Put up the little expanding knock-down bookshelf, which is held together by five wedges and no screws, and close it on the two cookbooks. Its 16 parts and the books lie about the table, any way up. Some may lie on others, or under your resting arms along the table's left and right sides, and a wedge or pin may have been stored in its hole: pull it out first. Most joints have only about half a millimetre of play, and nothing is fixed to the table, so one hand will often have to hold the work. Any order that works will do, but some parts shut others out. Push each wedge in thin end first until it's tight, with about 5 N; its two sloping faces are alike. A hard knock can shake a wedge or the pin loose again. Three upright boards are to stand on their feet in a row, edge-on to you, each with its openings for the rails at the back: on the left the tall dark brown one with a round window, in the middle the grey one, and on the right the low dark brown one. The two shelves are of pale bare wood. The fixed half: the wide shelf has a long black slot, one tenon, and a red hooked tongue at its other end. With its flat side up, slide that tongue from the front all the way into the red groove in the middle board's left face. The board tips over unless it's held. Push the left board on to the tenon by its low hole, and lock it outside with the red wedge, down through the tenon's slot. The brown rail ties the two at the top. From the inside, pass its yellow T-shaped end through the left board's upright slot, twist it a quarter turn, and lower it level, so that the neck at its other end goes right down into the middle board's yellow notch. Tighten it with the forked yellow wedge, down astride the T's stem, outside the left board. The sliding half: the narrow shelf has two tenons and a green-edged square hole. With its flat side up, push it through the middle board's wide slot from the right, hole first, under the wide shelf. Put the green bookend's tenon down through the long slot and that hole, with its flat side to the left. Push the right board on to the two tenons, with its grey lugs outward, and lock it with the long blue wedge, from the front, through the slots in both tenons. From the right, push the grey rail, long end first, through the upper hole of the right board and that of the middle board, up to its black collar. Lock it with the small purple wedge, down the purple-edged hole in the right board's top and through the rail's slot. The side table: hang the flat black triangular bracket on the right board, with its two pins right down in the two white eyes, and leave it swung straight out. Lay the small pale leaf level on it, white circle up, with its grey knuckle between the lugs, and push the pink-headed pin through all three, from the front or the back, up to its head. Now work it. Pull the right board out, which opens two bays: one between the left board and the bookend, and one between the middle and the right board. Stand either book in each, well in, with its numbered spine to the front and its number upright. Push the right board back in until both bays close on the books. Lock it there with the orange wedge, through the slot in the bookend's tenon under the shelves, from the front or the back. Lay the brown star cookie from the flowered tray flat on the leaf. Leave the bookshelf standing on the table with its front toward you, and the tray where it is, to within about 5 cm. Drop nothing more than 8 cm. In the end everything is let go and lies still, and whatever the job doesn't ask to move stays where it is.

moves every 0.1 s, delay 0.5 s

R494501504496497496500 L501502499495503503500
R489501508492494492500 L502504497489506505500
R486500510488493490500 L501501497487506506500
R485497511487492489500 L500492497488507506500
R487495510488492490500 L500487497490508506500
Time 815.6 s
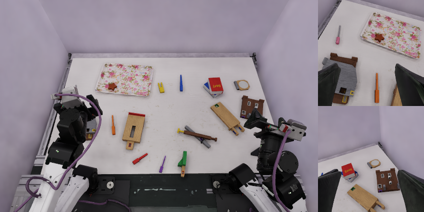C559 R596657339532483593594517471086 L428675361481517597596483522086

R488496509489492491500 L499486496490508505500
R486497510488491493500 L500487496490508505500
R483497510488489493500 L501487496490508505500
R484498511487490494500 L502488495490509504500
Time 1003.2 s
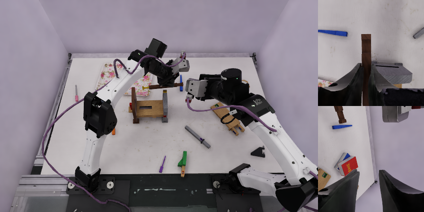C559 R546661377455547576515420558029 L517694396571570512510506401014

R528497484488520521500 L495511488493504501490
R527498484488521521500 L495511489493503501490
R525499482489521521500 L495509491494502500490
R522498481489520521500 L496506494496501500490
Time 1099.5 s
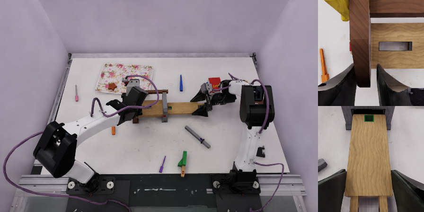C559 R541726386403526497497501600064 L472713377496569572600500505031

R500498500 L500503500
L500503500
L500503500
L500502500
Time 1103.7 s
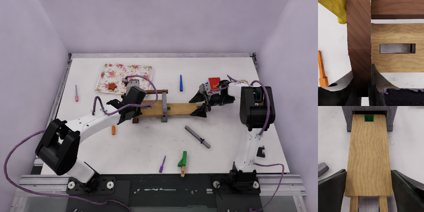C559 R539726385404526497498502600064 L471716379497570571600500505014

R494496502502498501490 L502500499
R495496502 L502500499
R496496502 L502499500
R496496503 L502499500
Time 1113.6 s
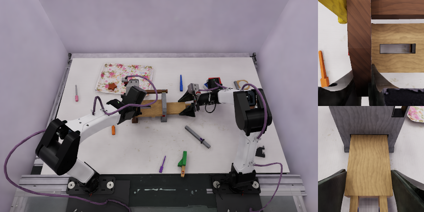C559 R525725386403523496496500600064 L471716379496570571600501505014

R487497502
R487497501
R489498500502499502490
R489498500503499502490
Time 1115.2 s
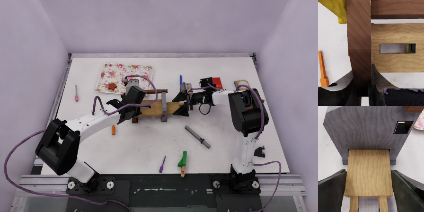C559 R518725385403525495496502600064 L471716379496570571600500505014

hold
hold
hold
R495498500
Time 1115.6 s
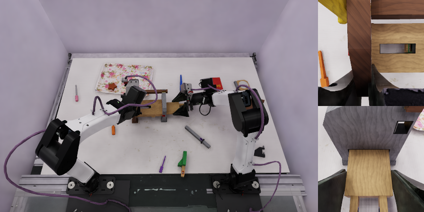C559 R518725385403524496496501600064 L471716379496570571600500505014

R490496501501500500490
R487497501
R485497502
R485497502
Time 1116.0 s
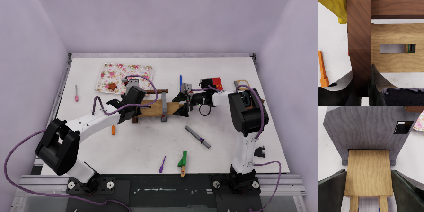C559 R518725385403524496496500600064 L471716379496570571600500505014

R486498501
R488498501502500500490
R489498501
R489499501
R492499502
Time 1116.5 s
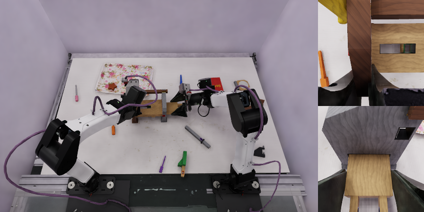C559 R515725385403524496496501600064 L471716379496570571600500505014

R495500503
R496500503
R496500503
R496500503
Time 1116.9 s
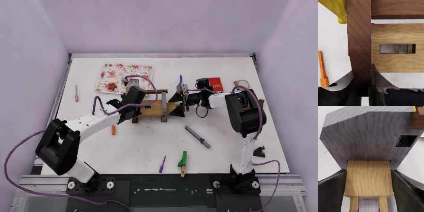C559 R513725385403524496496501600064 L471716379496570571600500505014

R496500503
R496500503
R496500502
R497500503
R497500502
R498500502
R499500502
R500500503
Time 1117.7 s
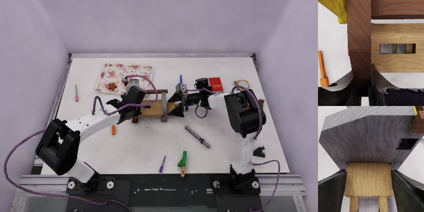C559 R512725385403525496496500600064 L471716379496570571600500505014

R501500502
R501499502
R501500502
R501500502
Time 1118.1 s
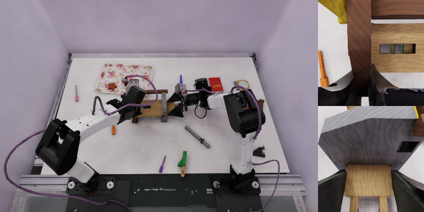C559 R511725385403524496496499600064 L471716379496570571600500505014

R501499502
R501499502
hold
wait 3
R500500499499500499523
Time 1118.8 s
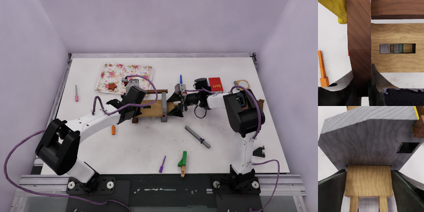C559 R511725385403524496496499600064 L471716379496570571600500505014

R500501498499500499523
R505499497499500499522
R511501493497499498500
R516500492496500498500
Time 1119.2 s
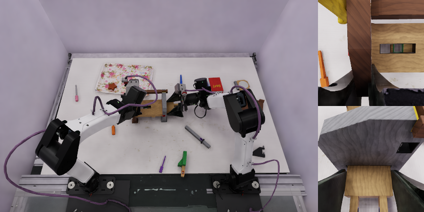C559 R511725385403524496496500600064 L471716379496570571600500505014

R520496492496500498500
R528489496497502499500
R533482498
R534476497494505495500
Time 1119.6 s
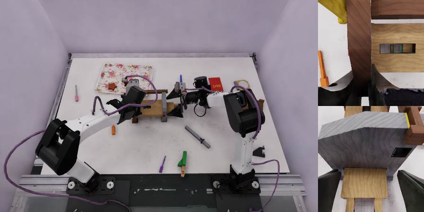C559 R510724386403524496495498600085 L471716379496570571600500505014

R533475493488507490500
R525476487483508487500
R519480484480509485500
R514489482479510484500
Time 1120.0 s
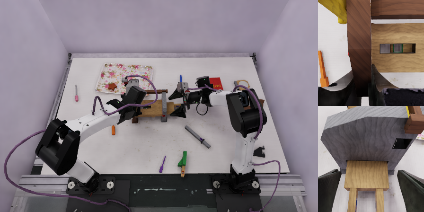C559 R515723386403524495495498600085 L471716379496570571600500505014

R511496479477510483500
R508500476476510483500
R506501476476510483500
R504501473477510484500
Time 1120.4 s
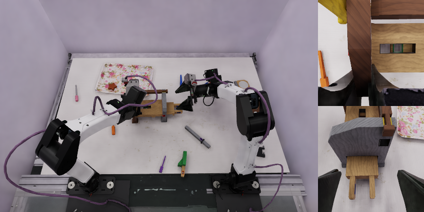C559 R521710389404528499499502600085 L471716379496570571600500505014

R504501473477510484500
R505501473477511484500
R505501474478511484500
R506502472478512483500
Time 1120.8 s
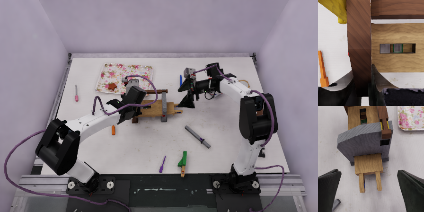C559 R523707387407537501506514599085 L471716379496570571600500505014

R506502471477512482500
R507502470477513482500
R507502470477514481500
R508504468477515481500
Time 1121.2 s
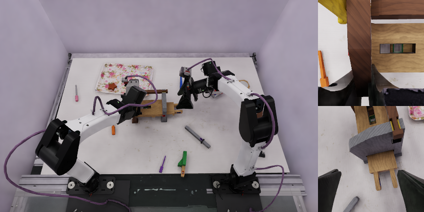C559 R521705382412547499514530594085 L471716379496570571600500505014

R509503467477515480500
R509503467478516480500
R510503468478516479500
R511503467479517479500
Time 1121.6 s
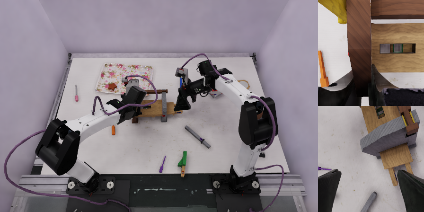C559 R520703376417556497525542587085 L471716379496570571600500505014

R512503468479517479500
R514504467480518478500
R514504468481518478500
R515504468481519477500
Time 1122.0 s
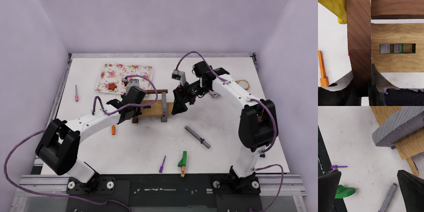C559 R519703369425566494539552576085 L471716379496570571600500505014

R516504468482519477500
R517505468483520477500
R518505468483520476500
R519506467484520475500
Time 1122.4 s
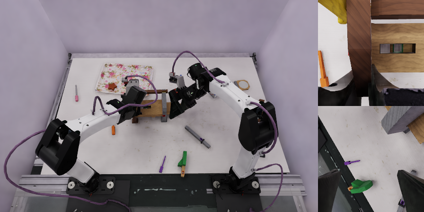C559 R518703363433573491553556563085 L471716379496570571600500505014

R520508467484521474500
R522509467485522474500
R523509467485522473500
R525510467486523473500
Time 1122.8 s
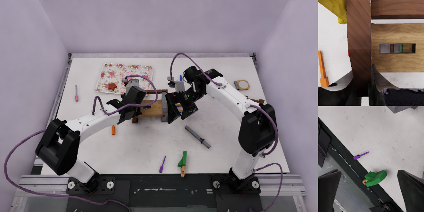C559 R518703355443581488569555547085 L471716379496570571600500505014

R527513465486523471500
R529516465487523471500
R531519463487523470500
R532522463488521470500
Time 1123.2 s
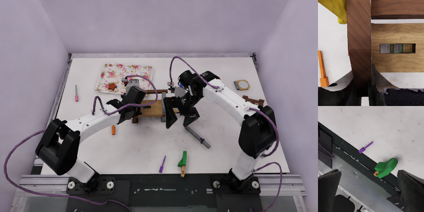C559 R519703348455588485583548529085 L471716379496570571600500505014

R532524464489519471500
R530520471492515476500
R530520474493512479500
R530518477494509481500
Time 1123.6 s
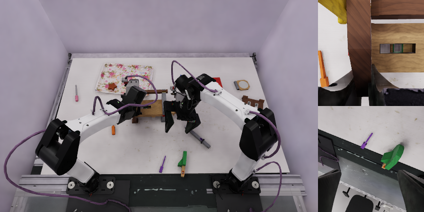C559 R520704342466593484593536510085 L471716379496570571600500505014

R529518477494507482500
R528518479495506483500
R527517480495504484500
R527516481496504485500
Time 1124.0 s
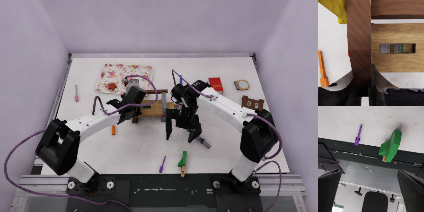C559 R522708334479596480598520494085 L471716379496570571600500505014

R526515482496504486500
R526515483497504486500
R524513484497503487500
R523511487498502488500
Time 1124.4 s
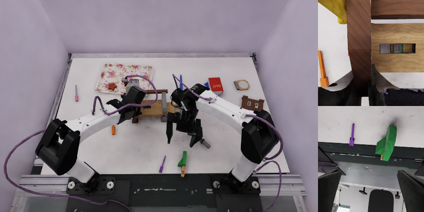C559 R524711332484596478598514489085 L471716379496570571600500505014

R522509489499502488500
R522509490499502489500
R523509490499502489500
R523509490499501489500
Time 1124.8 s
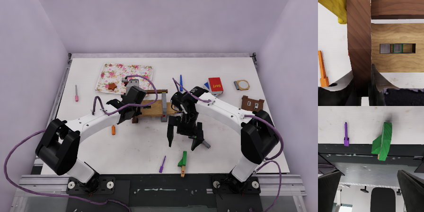C559 R525713329487596475599510487085 L471716379496570571600500505014

R520507491499501490500
R515504494499501492500
R510502495498500495500
R506500496498500497500
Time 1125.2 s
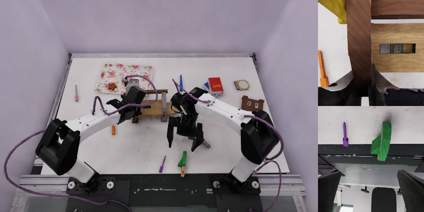C559 R525713328488596475599509486085 L471716379496570571600500505014

R503499497
R501499499
R499500500
hold
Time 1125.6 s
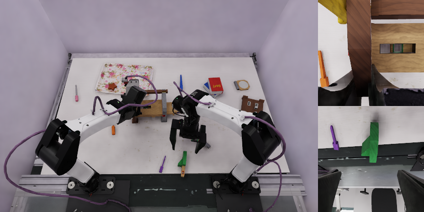C559 R530715327494597475599502485085 L471716379496570571600500505014

hold
hold
hold
R495510501501500502460
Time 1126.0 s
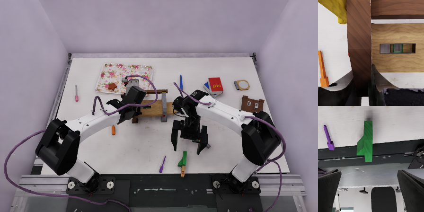C559 R531715326497596474599499485085 L471716379496570571600500505014

R493518501502500503460
R491524502503500503460
R492523501502500503482
R492519502502500503487
R494517501501501502495
R495516500500501501500
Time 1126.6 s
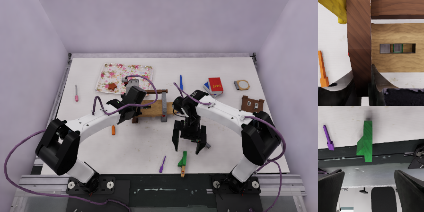C559 R531716326497596474599499485061 L471716379496570571600500505014

R495515499
R496514499
R496515498499500500500
R497514498
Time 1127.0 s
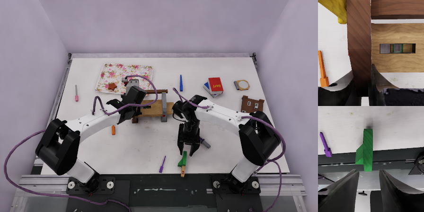C559 R531721325496597475599500486030 L471716379496570571600500505014

R496512499
R496509500
R496507501
R496507501
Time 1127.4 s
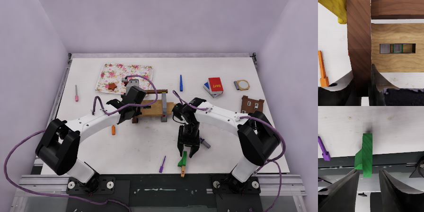C559 R531724324496597475599500486030 L471716379496570571600500505014

R496506501
R497506501
R497505500
R498503500
